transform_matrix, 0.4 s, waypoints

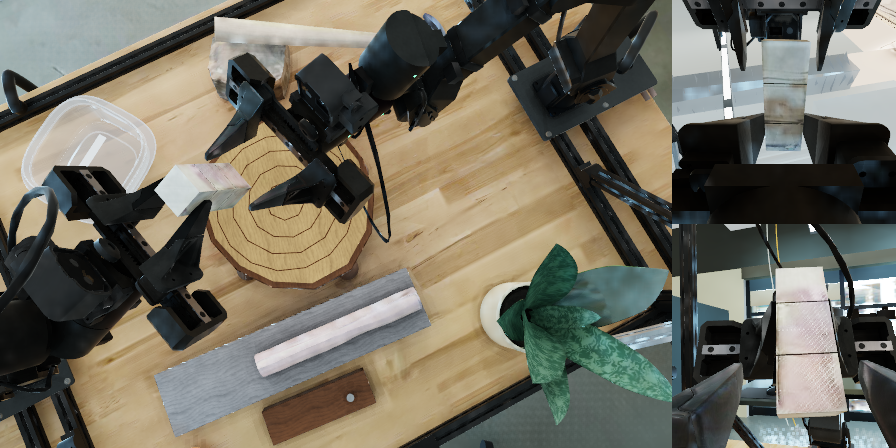R 18 35 307, -23 90 37, 97 25 -1, 59. L 10 76 344, 23 -90 38, 97 25 -1, 30. Camera -116 4 712, 13 -7 -99, -46 -89 0
right matrix: 0.101 0.968 -0.231 0.018 -0.355 0.252 0.900 0.035 0.929 -0.009 0.369 0.307; gripper: 0.059
left matrix: 0.086 0.969 0.230 0.010 -0.365 0.246 -0.898 0.076 -0.927 -0.007 0.375 0.344; gripper: 0.030

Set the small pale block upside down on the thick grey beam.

right matrix: 0.100 0.968 -0.229 0.017 -0.356 0.250 0.900 0.043 0.929 -0.009 0.370 0.313; gripper: 0.017
left matrix: 0.091 0.969 0.229 0.011 -0.370 0.246 -0.896 0.076 -0.925 -0.003 0.381 0.344; gripper: 0.000
